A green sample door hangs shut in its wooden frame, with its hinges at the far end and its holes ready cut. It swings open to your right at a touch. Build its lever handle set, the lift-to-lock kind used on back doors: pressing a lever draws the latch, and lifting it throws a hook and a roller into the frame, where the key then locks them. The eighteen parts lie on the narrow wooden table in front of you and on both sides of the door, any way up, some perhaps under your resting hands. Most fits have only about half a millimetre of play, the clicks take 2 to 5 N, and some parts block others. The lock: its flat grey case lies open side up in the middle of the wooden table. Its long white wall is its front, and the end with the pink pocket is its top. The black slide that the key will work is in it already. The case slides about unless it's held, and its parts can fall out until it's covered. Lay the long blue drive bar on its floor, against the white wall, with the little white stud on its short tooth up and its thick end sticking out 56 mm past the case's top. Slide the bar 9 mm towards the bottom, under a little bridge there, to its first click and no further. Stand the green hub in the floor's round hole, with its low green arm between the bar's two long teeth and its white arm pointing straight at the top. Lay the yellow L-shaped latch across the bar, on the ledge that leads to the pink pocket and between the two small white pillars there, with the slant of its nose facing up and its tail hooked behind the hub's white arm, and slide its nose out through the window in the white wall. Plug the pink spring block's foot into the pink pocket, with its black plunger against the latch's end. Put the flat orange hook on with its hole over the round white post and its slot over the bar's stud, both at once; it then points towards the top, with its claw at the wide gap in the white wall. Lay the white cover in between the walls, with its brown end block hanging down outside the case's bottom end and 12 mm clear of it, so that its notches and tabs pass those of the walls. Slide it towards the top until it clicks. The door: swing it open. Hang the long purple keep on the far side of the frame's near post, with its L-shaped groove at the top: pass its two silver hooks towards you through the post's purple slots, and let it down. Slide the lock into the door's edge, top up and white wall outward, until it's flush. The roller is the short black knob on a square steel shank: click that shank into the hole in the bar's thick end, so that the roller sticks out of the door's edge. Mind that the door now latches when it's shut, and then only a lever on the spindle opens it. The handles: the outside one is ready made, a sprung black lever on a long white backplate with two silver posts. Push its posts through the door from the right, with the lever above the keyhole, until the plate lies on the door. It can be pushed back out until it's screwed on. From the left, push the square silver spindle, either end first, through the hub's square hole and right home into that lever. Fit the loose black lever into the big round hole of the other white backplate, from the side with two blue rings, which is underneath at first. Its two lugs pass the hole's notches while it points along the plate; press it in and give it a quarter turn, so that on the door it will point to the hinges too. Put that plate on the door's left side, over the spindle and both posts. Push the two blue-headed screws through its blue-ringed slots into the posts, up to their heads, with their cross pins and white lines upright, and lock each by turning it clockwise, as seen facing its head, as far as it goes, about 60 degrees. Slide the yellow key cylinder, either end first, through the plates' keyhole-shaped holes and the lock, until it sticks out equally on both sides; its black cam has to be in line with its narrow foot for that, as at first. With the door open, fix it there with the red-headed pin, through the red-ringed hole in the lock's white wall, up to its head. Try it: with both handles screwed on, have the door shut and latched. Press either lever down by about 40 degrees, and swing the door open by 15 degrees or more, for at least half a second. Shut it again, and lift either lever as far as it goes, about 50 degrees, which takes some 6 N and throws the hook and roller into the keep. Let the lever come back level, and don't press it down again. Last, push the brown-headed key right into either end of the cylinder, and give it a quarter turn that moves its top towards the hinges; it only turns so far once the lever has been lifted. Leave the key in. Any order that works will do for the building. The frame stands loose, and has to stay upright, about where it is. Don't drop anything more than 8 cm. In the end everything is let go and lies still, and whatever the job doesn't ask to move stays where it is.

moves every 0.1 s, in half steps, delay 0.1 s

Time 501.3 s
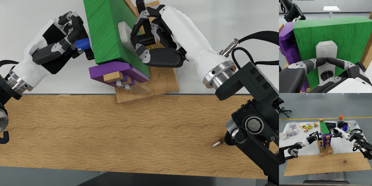C577 R465644289402520504504500600000e543635200 L439646297587454517508548588017e351622226

R494502497 L500498496512500503490
R494502497 L500498496512500503490
R494502497 L501496492516500505490e503518488
R494502497 L501496492516500503490e503522484
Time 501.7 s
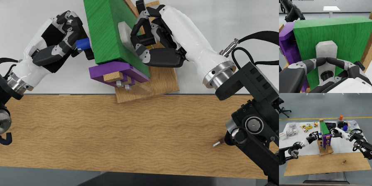C577 R465644289402520504504500600000e543635200 L439645296588454512506538592017e352623225

R494502497 L501496492514500501490
R494502497 L501496494508502501490
R494502497 L502498496
R494502497 L502498496
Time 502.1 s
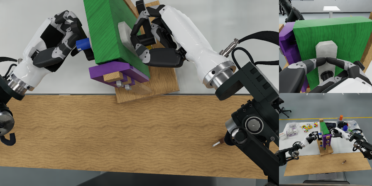C577 R465644289402520504504500600000e544635200 L439645295588454510506533594018e352626224

R494502497 L502498496
R494502497 L502498496
R494502497 L502498496
R494502497 L502498496
R494502497 L502498496
R497502494 L502498496
R499502494 L502498496
R507502491 L502498496
R513502489 L502498496
R539502482 L502498496
R562502476 L502498496
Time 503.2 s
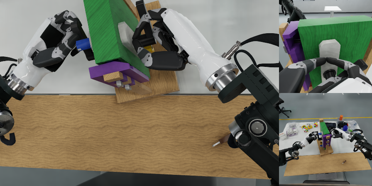C577 R467644286402519502502500600000e546634198 L439645295588455510506533594018e352626224

R551506483 L502498496
R542522476503498488500 L502498496
R543532464506494477500 L502498496
R537530470504496480500 L502498496
